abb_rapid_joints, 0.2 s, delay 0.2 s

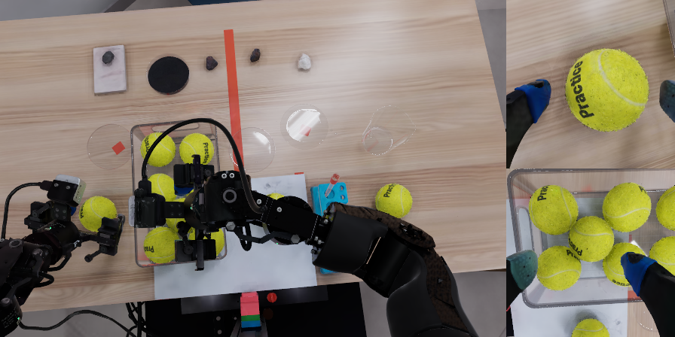R joints 36 8 -69 88 34 22 -68, 217 97 130, 4 44 -90, 100 -3 3, 73. L joints -3 -59 43 75 -60 -10 20, 246 267 37, 43 -24 -87, -31 -94 11, 92. Camera 128 -10 816, 22 -2 -97, -9 -100 0
T_ROB_R: MoveAbsJ [35.7,8.2,-68.9,87.7,33.6,22.4,-67.8], vmax, fine, tool0;
T_ROB_R: g_MoveTo 72.8;
T_ROB_L: MoveAbsJ [-2.8,-58.7,42.7,75.1,-60.1,-9.7,19.6], vmax, fine, tool0;
T_ROB_L: g_MoveTo 91.8;

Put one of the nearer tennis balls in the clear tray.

T_ROB_R: MoveAbsJ [36.1,8.3,-68.8,87.6,33.5,22.2,-67.3], vmax, fine, tool0;
T_ROB_R: g_MoveTo 72.7;
T_ROB_L: MoveAbsJ [-3.0,-58.6,42.9,75.0,-60.0,-9.8,19.5], vmax, fine, tool0;
T_ROB_L: g_MoveTo 91.6;
